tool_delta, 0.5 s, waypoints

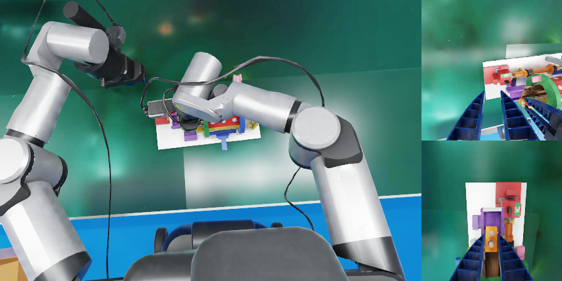R -76 933 212, -20 98 -2, -12 -1 99, 20. L -206 873 297, 25 97 3, 96 -25 11, 24. Camera 1071, 0 99 15, 100 0 0

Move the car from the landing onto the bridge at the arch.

R482497394500509499494 L500500500500500500499
